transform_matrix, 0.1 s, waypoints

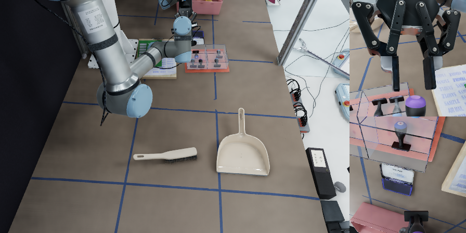R 415 7 193, 5 79 -61, -95 -15 -26, 37. L 418 56 158, 7 -79 -61, -99 2 -14, 9. Camera 417 -1132 1000, -3 57 -82, 100 6 1
right matrix: 0.295 -0.954 0.046 0.415 -0.595 -0.146 0.791 0.007 -0.748 -0.261 -0.610 0.193; gripper: 0.037
left matrix: -0.117 -0.991 0.072 0.418 -0.616 0.015 -0.788 0.056 0.779 -0.136 -0.612 0.158; gripper: 0.009

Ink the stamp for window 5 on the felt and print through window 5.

right matrix: 0.296 -0.954 0.042 0.414 -0.592 -0.149 0.792 0.028 -0.750 -0.259 -0.609 0.177; gripper: 0.038
left matrix: -0.111 -0.991 0.071 0.418 -0.626 0.014 -0.780 0.056 0.772 -0.131 -0.622 0.158; gripper: 0.000
